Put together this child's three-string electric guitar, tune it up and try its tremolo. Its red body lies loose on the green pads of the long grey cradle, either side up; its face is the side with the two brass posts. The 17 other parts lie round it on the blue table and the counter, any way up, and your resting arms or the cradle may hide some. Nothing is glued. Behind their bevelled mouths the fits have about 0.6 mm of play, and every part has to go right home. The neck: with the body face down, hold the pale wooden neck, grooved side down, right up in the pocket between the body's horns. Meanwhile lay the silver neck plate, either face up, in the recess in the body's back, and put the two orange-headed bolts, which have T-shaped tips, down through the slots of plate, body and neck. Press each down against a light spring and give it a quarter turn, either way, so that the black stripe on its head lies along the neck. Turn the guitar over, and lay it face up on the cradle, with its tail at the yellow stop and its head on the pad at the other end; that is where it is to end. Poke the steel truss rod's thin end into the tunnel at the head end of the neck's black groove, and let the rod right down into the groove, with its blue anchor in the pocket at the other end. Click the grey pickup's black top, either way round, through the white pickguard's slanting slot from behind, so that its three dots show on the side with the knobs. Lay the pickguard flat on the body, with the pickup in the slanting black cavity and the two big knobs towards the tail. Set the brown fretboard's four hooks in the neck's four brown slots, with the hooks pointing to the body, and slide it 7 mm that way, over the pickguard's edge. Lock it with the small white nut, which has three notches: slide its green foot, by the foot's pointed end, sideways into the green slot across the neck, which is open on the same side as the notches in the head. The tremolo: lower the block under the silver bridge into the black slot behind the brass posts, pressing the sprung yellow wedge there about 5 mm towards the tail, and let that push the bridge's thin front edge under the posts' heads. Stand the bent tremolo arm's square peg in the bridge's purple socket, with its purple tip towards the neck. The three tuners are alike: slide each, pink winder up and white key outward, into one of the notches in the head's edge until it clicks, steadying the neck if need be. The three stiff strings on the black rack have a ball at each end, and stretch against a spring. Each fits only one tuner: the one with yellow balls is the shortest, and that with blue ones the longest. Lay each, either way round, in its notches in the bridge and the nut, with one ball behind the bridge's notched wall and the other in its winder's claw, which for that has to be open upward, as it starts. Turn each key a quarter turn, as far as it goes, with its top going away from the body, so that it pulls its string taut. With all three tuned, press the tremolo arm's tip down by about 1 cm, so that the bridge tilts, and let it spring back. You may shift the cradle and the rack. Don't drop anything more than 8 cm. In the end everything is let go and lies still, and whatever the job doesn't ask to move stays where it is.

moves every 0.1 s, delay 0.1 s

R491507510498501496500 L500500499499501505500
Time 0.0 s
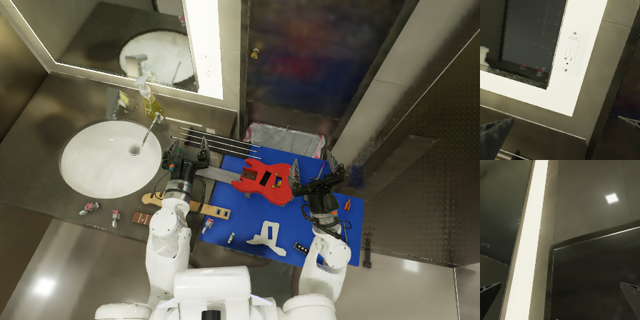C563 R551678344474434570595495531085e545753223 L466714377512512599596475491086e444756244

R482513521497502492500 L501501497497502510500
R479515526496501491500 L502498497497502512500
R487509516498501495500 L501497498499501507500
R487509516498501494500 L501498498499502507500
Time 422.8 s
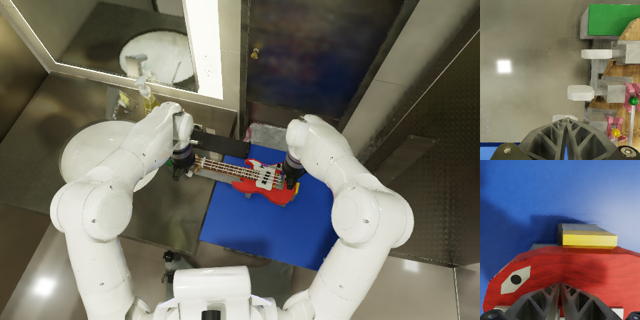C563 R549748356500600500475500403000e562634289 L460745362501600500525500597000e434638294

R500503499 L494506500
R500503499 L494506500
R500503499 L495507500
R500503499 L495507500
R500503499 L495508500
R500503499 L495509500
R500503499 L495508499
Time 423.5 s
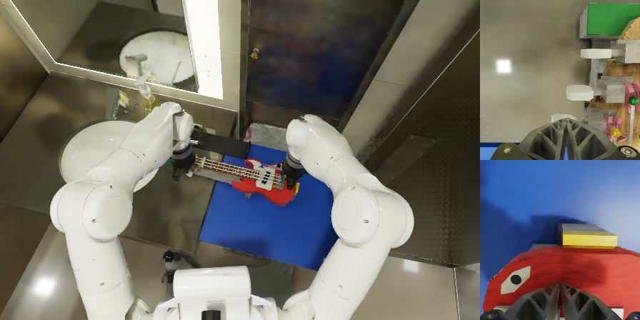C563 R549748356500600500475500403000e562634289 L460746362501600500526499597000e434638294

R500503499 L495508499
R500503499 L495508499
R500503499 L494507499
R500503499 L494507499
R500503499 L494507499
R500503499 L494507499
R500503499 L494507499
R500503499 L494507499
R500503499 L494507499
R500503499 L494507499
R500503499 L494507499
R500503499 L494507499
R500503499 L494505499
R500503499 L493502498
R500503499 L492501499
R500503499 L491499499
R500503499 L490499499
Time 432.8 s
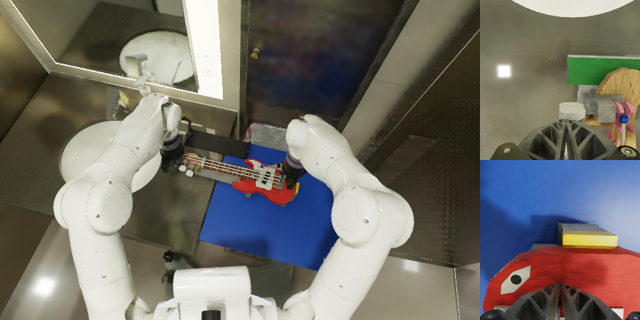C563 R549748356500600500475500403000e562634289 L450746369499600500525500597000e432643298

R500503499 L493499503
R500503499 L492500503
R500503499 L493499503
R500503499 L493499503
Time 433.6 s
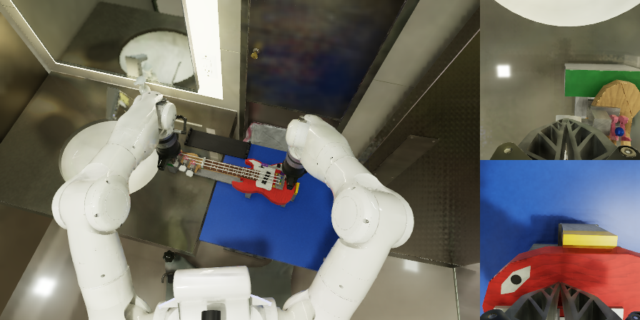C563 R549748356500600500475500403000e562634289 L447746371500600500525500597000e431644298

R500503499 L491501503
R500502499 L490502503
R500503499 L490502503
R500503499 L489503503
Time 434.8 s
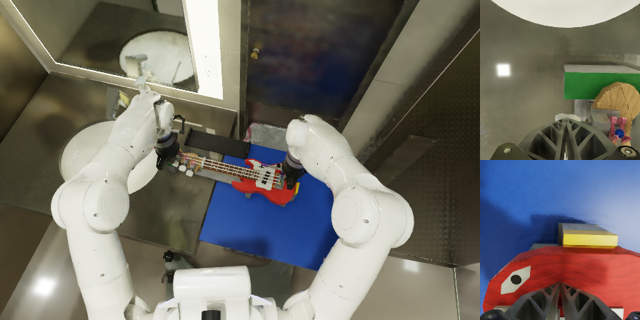C563 R549748356500600500475500403000e562634289 L447746371501600500526500597000e430644298

R500503499 L490506503
R500503499 L490506503
R500503499 L490506503
R500503499 L490506503
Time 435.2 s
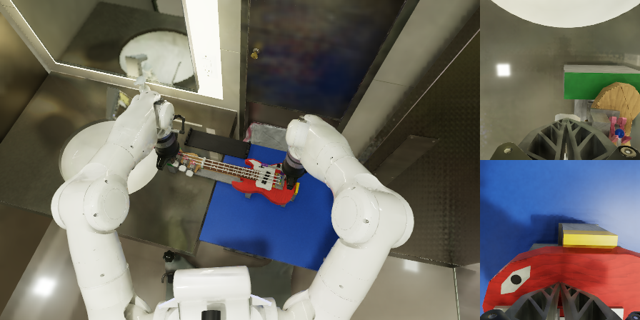C563 R549748356500600500475500403000e562634289 L447746371501600500526500597000e430644298

R500503499 L490506503
R500503499 L491506503
R500502499 L490506503
R500502499 L490505503
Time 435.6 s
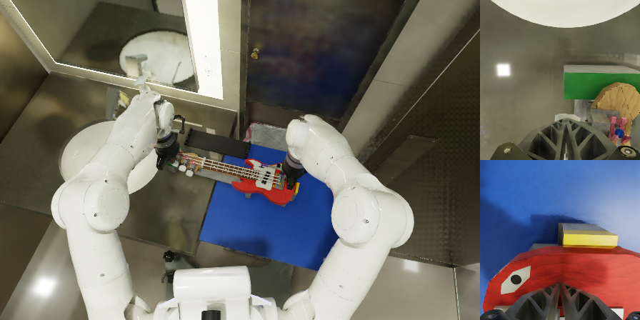C563 R549748356500600500475500403000e562634289 L447746371501600500526500597000e430644298

R500503499 L491505502
R500503499 L493504501
R500503499 L496503500
R500503499 L496503500
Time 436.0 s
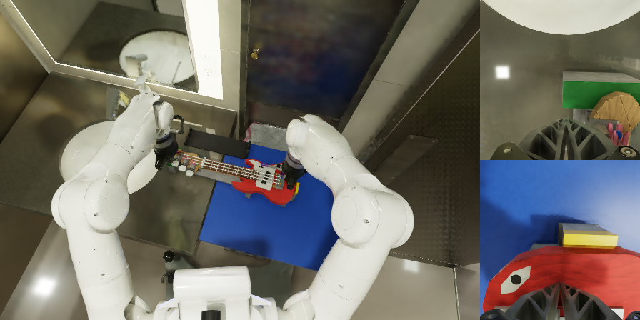C563 R549748356500600500475500403000e562634289 L445747372500600500525500597000e430645299

R500503499 L496503500
R500502499 L496503500
R500502499 L496503500
R500503499 L496503500
R500503499 L496503500
R500503499 L496503500
R500503499 L496503500
R500502499 L496503500
R500502499 L497495500
R500503499 L497488500
R500503499 L507483499
R500503499 L518480499
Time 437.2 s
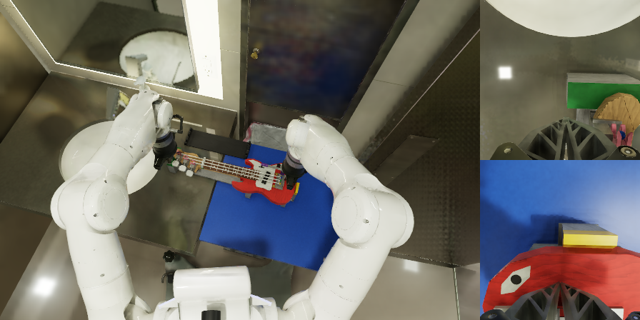C563 R549748356500600500475500403000e562634289 L444745371499600499525501597000e431644298

R500503499 L526484497
R500502499 L524489496
R500502499 L521492496
R500503499 L511495499
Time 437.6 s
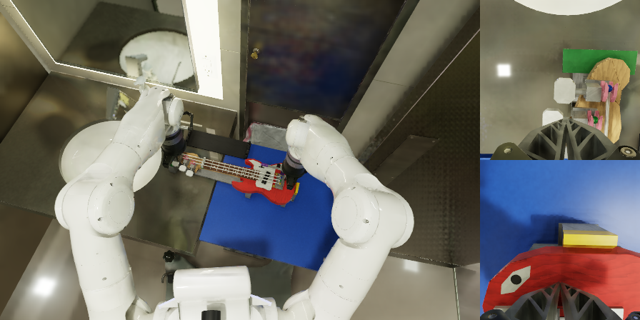C563 R549748356500600500475500403000e562634289 L453739370499600500525500597000e434641297

R500503499 L509495499
R500503499 L510495499
R500503499 L512495499
R500503499 L509496499
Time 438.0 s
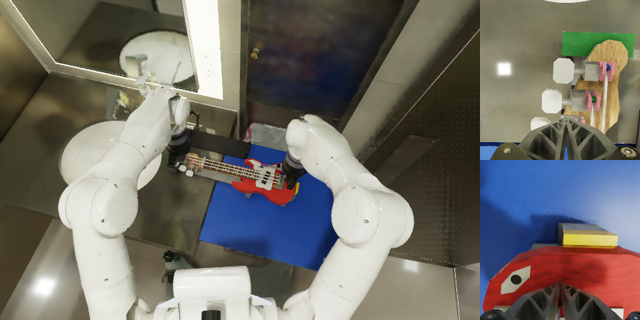C563 R549748356500600500475500403000e562634289 L457738369499600500525500597000e436640296

R500503499 L508495499
R500502499 L508496499
R500502499 L508496499
R500503499 L508496499
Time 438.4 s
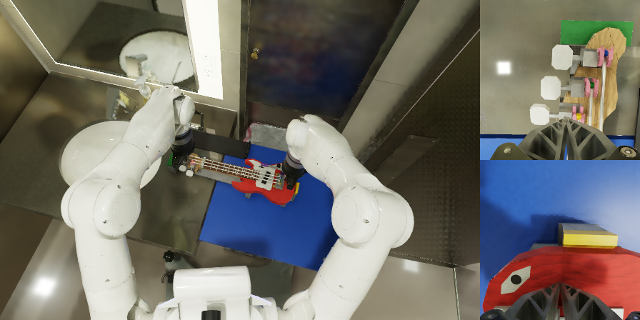C563 R549748356500600500475500403000e562634289 L460737368499600500525500597000e438640296

R500503499 L505497500
R500503499 L502498501
R500503499 L501498501
R500502499 L501498501
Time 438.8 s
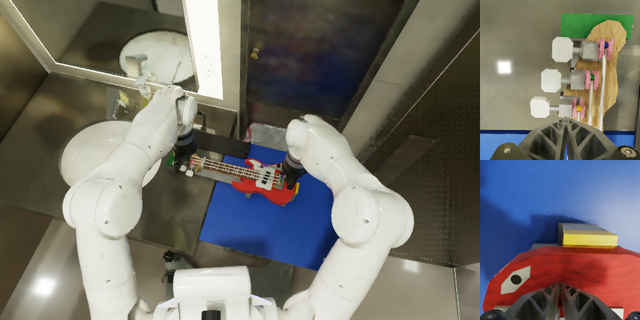C563 R549748356500600500475500403000e562634289 L462736368499600500525500597000e438640296

R500502499 L500498501
R500503499 L500498501
R500503499 L501499501
R500503499
R500503499
R500502499
R500503499
R500503499
R500502499
R500503499 L496508493
R500503499 L494514487
R500503499 L494511488
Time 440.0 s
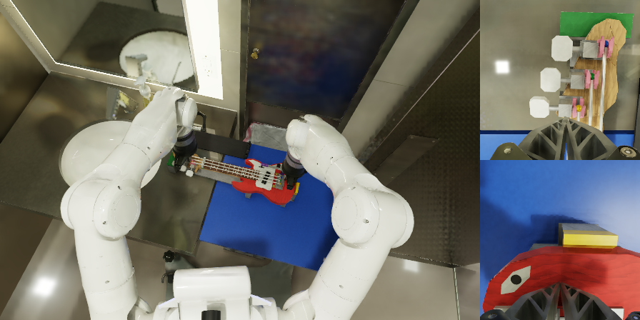C563 R549748356500600500475500403000e562634289 L462738367500600501525499597000e438639295

R500503499 L494510490
R500502499 L493511491
R500503499 L493511490
R500503499 L495507493
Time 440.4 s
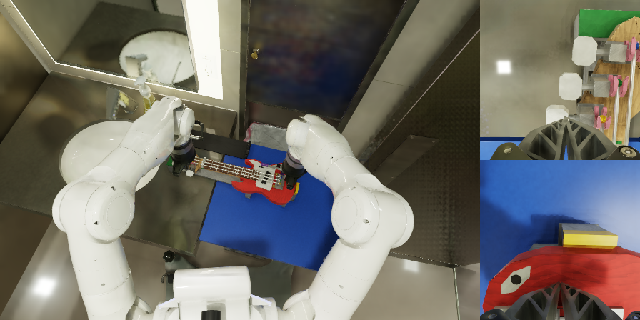C563 R549748356500600500475500403000e562634289 L460742363500600500525500597000e435637294

R500503499 L496506497
R500503499 L497507499
R500502499 L497507499
R500502499 L497508498
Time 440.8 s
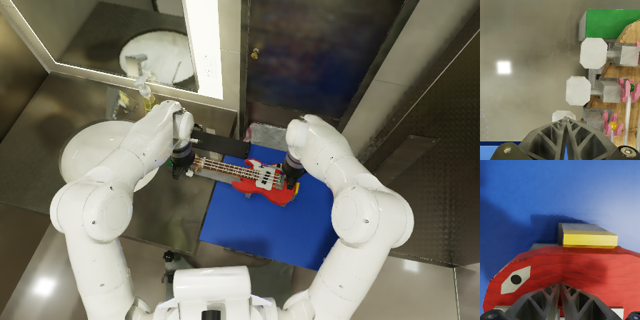C563 R549748356500600500475500403000e562634289 L459744362500600501525499597000e435637294

R500503499 L497507499
R500503499 L497507499
R500503499 L498507499
R500503499 L498505499
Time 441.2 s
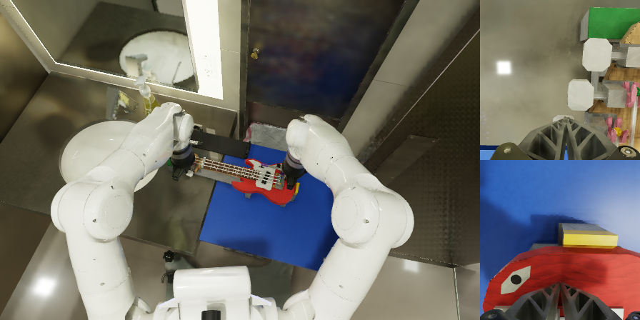C563 R549748356500600500475500403000e562634289 L459746362500600501525499597000e435638294

R500502499 L498504499
R500502499 L498503499
R500503499 L498503499
R500503499 L498503498
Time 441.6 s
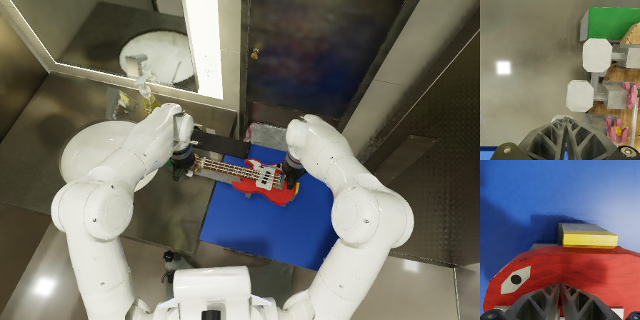C563 R549748356500600500475500403000e562634289 L459747362500600501525499597000e435638294

R500503499 L498503499
R500503499 L498502499
R500502499 L498502499
R500502499 L498502499
R500503499 L498502499
R500503499 L498502499
R500503499 L498502499
R500503499 L498502499
R500502499 L498502499
R500503499 L498502499
R500503499 L498496499
R500503499 L498490499
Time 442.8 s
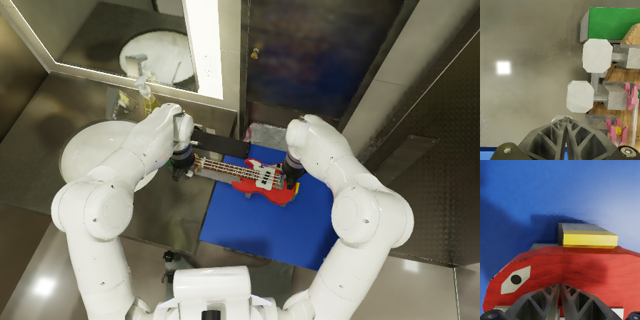C563 R549748356500600500475500403000e562634289 L459747362500600501525500597000e435638294

R500503499 L502484501
R500503499 L507479505
R500502499 L514478509
R500503499 L517478511
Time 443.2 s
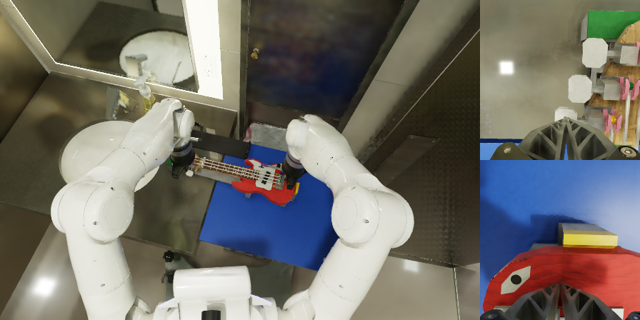C563 R549748356500600500475500403000e562634289 L460741362499600499525501597000e436637293

R500503499 L512486508
R500502499 L504495504
R500503499
R500503499
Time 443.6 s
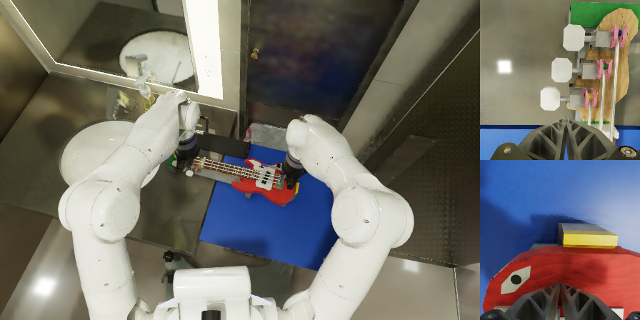C563 R549748356500600500475500403000e562634289 L464737364499600500525500597000e438637293

R500503499
R500503499
R500503499
R500503499
R500503499
R500502499
R500502499
R500503499
R500503499
R500503499 L507505498507500497500
R500503499 L513510497514500495500
R500503499 L516513491515501496500
R500502499 L516515489514501496500
R500503499 L515517490513501496500
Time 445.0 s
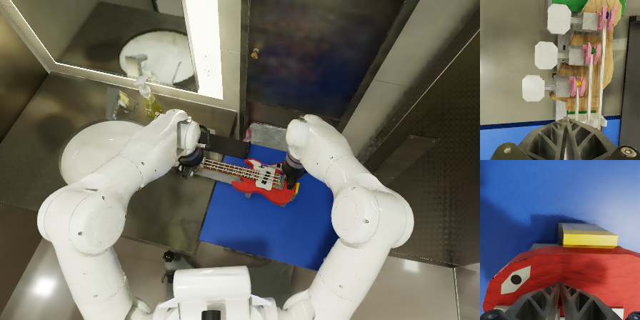C563 R549748356500600500475500403000e562634289 L469740365505598521524479595000e434631287

R500503499 L513518492510500497500
R500502499 L508513493505501499500
R500503499 L504511497
R500503499 L503511501
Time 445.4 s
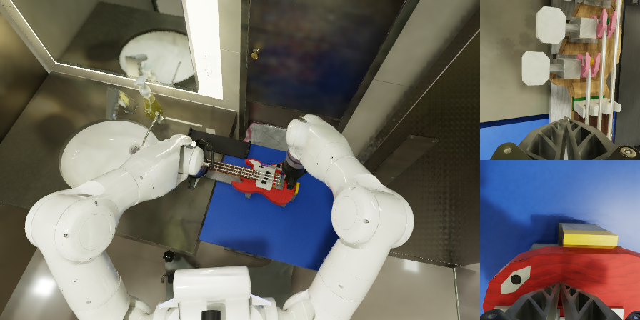C563 R549748356500600500475500403000e562634289 L473745364508594533523466591000e431629285

R500503499 L503512501
R500503499 L503507504
R500503499 L503505506
R500502499 L503503504
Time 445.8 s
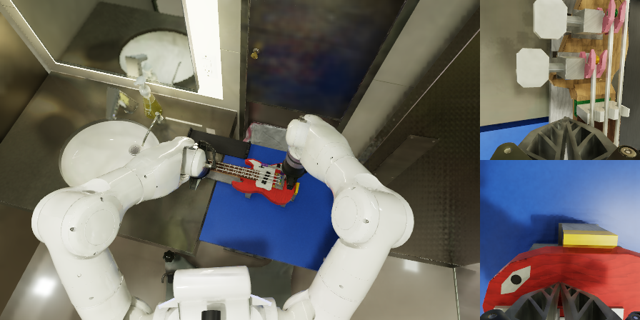C563 R549748356500600500475500403000e562634289 L474749365508594533523466591000e432631287

R500503499 L502502503
R500503499 L502501505
R500502499 L502500506
R500503499 L502500506
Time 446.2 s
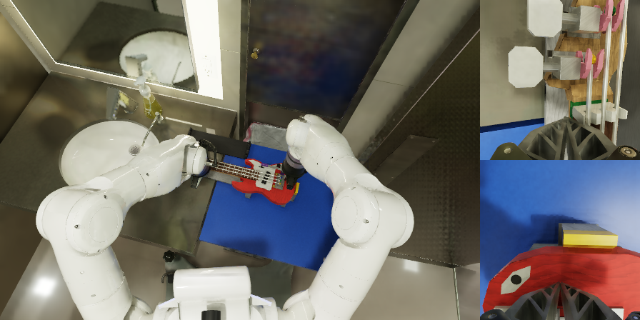C563 R549748356500600500475500403000e562634289 L474750366508594532523467591000e433632288

R500503499 L502500504
R500503499 L502500502
R500503498 L501500502
R500503498 L501500502
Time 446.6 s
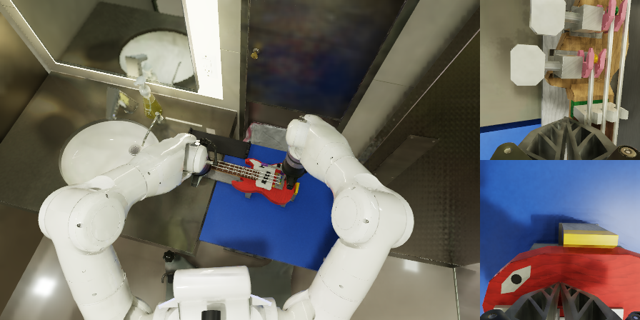C563 R549748356500600500475500403000e562634289 L475750367508594532523467591000e434632288

R500503499
R500503499
R500502498
R500502498
R500503498
R500503498
R500503498
R500503498
R500503498
R499490499 L499494494
R499477499 L497489489
R487467506 L495480487500499500514
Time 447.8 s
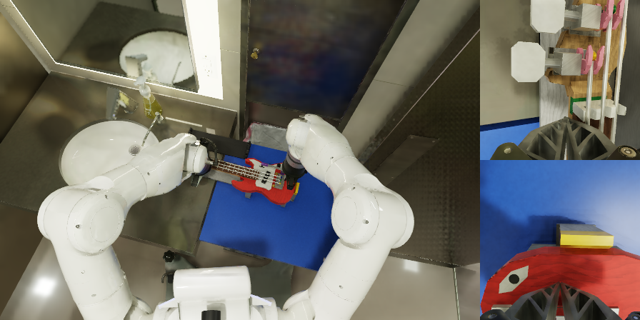C563 R549746355500600499475499403000e561633289 L475748367509594533524466591000e433631287

R477464513 L493474486499499500505
R469472516501501500500 L487474488500500500509
R469480517 L480479488500500500506
R472487513 L478486488499499501506
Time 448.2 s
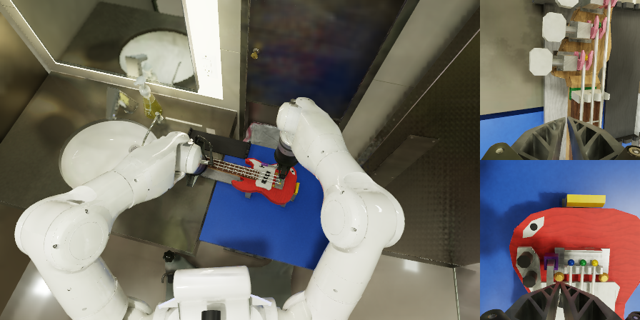C563 R540734360500600500474500403000e555631288 L472738363509594534524465590008e429626280

R472496513500501500500 L475488489499499501517
R469504514500502500500 L472488489499500500517
R469507513 L472489490499499500509
R483504507 L471488488499499500517
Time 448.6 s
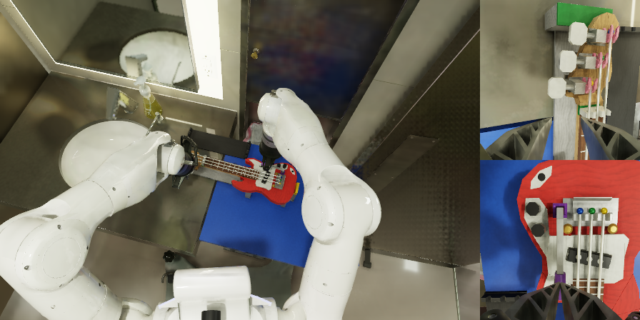C563 R528733365500600500472500404000e548633293 L462732360509594534524465590027e423623272

R495501501 L471488488499500501516
R499500499 L474490490499499501509
L486496492
L487497493499499500517
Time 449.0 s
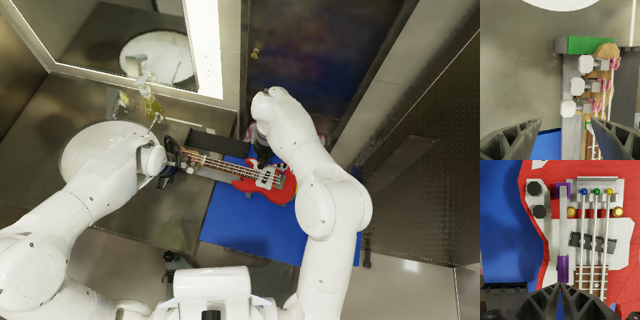C563 R526733367500600500473501404000e545635294 L453727357509594534523465591043e418622265

L486496493499500500517
L486495494499499500509
L489497493
L490498494
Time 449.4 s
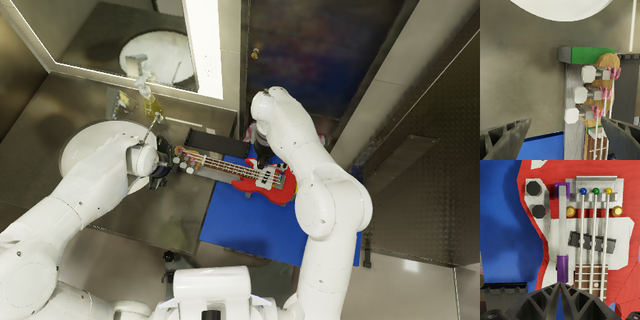C563 R526733367500600500472500404000e545635294 L448724355509594534523465591059e415621262

L492499494
L493499495
L493500495
L492500495
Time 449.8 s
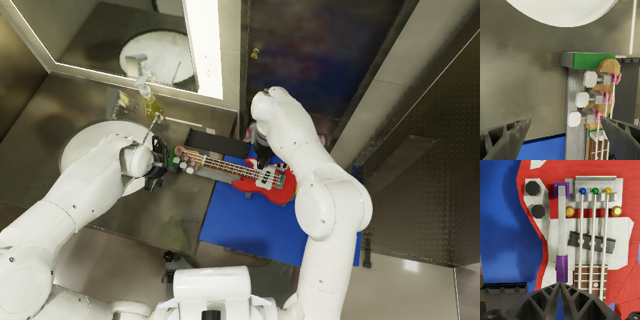C563 R526733366500600500472500404000e545635294 L446723354509594534523465591059e414621260

L493500495
L496500496
L498501496
L498502496
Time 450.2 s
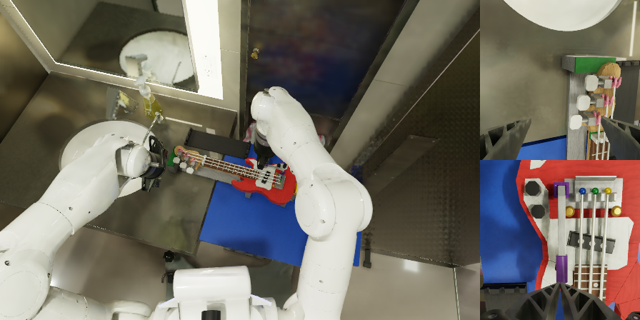C563 R526733366500600500472500404000e545635294 L444722354509594534523465591059e413621259

L498502496
L498502497
L498502497
L499502498
L499501498
hold
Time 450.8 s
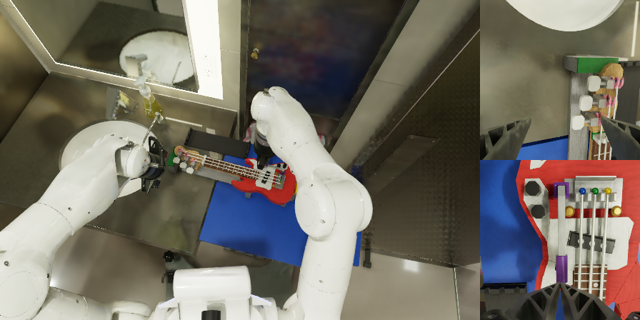C563 R526733366500600500472500404000e545635294 L444723353509594534523465591059e413621259

hold
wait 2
R499506500500501500514
R498511500500501500507
R499509500
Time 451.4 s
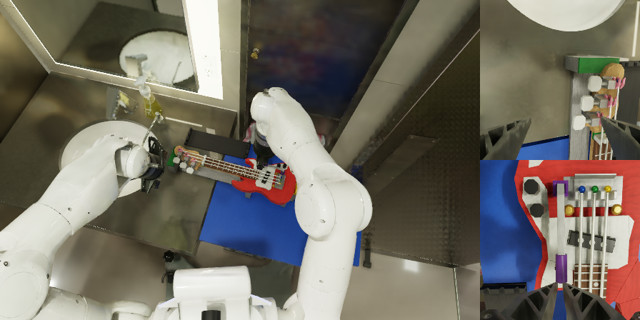C563 R525735366500600500471500404006e545635295 L444723353509594533523466591059e413621259

R500507500
R499508501
R499507500
R500506500
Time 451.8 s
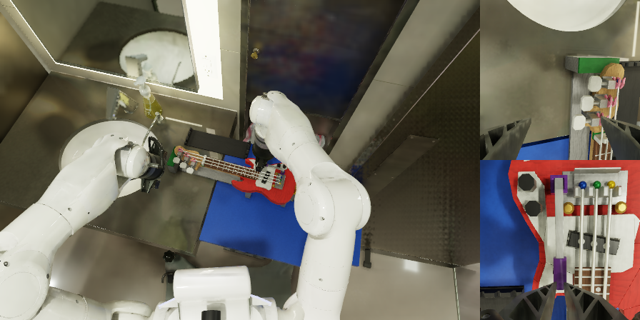C563 R525738366500600500471500404005e545636296 L444723353509594533523466591059e413621259

R500506501
R499505500
R499505500
R499507501
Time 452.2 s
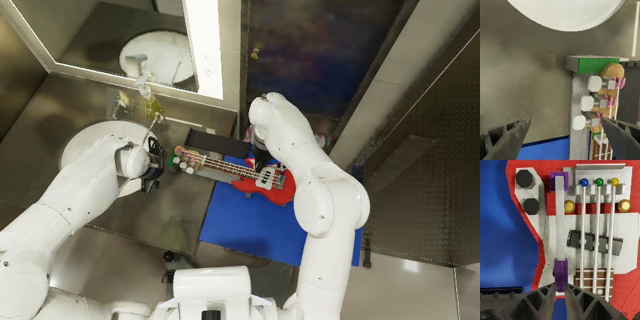C563 R524739366500600500471500404005e545637296 L444723353509594533523466591059e413621259

R500506500
R501503500
hold
hold
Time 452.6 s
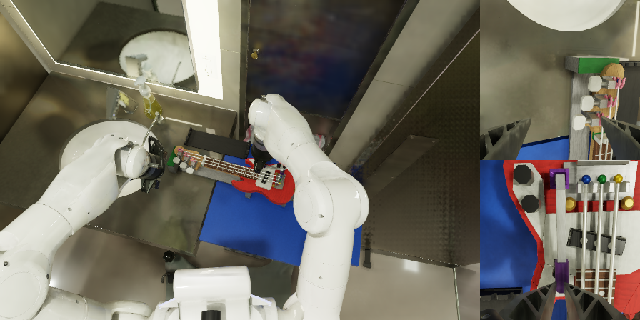C563 R524741366500600500471500404005e545637296 L444723353509594533523466591059e413621259

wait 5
R501496500
R502492499
R502486500
R501483500
R500478501
R500474502
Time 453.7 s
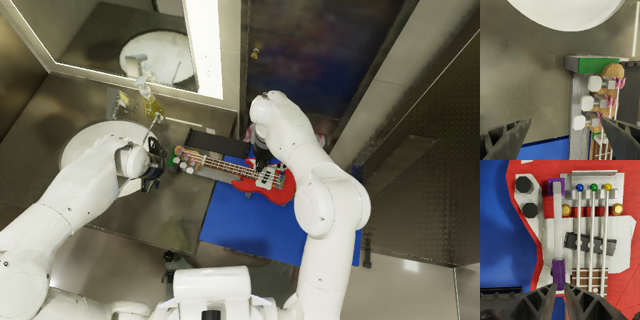C563 R525736366500600499471499404005e545636295 L444723353509594533523466591059e413621259

R500482503
R500492503
R499498501
R499498501
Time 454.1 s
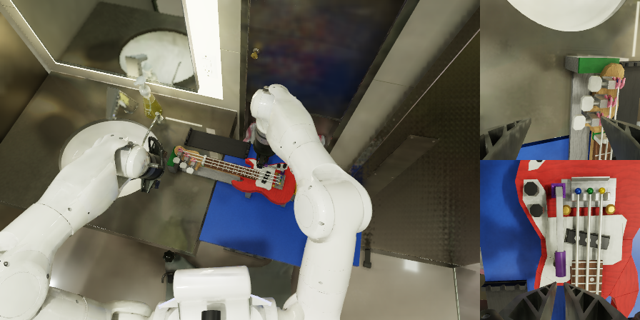C563 R525731366500600500471500404005e545634293 L444723353509594533523466591059e413621259

R499498501
hold
R504485496500500500517
R508471491500500500517
R516477484501500500518
R523491476501500500509
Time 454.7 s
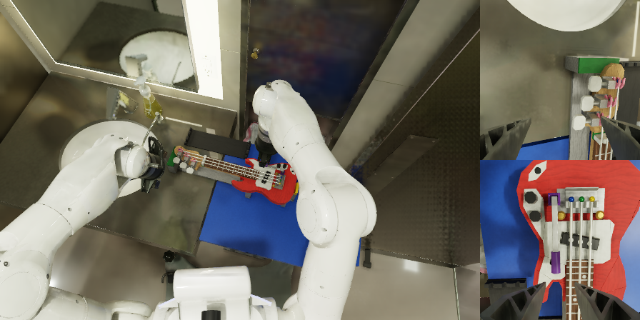C563 R527724364500600500471500404023e546631290 L444723353509594533523466591059e413621259

R525498473500500500505
R523498473500500500508
R523498473500500500508
R523498473
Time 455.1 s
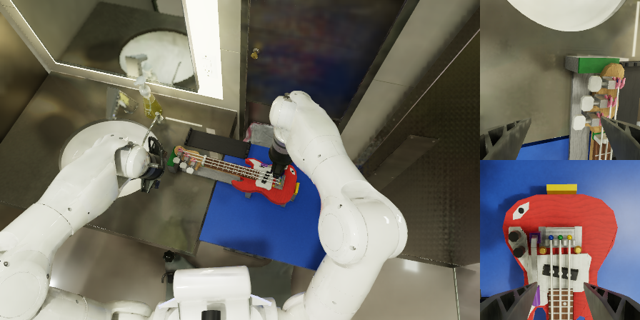C563 R537723353500600500471500404034e553625280 L444723353509594533523466591059e413621259

R524498473500500500509
R524498473500500500508
R523498474
R523498474500500500508
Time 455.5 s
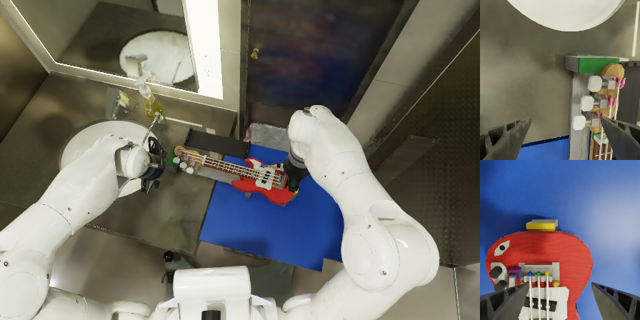C563 R547722343501600500471500404044e560621270 L444723353509594533523466591059e413621259

R523499474500500500508
R521499476500500501505
R513499485
R510499487500500500508
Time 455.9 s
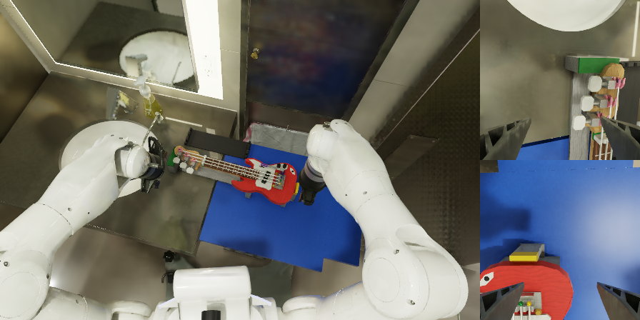C563 R556721333500600500472500404052e566619261 L444723353509594533523466591059e413621259

R510499486500500500508
R510499487500500500505
R508499490
R506500492
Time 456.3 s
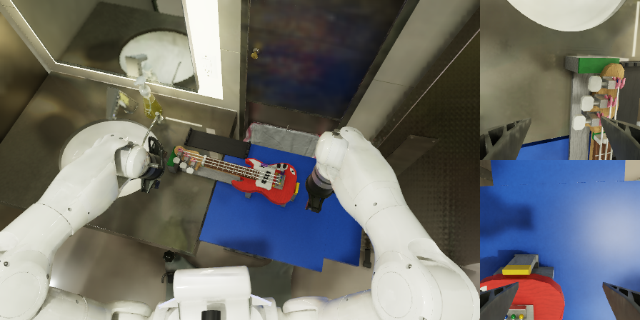C563 R560721329501600500472500404060e568619256 L444723353509594533523466591059e413621259

R505500493
R504500494
R504500494
R504500494
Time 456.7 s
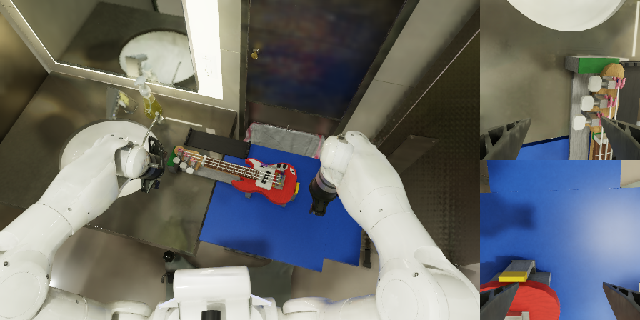C563 R563721326501600500472500404060e569619253 L444723353509594533523466591059e413621259

R504500495
R502500496
R501500497
hold
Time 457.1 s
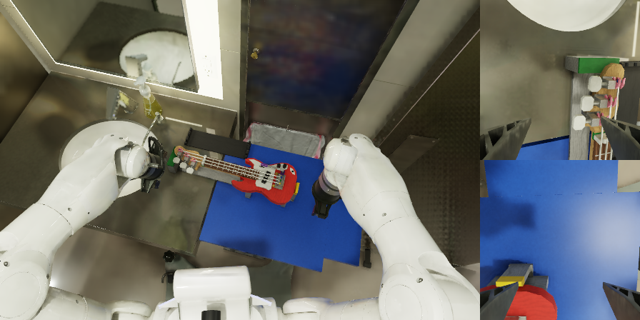C563 R564720325501600500472500404060e570619251 L444723353509594533523466591059e413621259

hold
hold
hold
hold
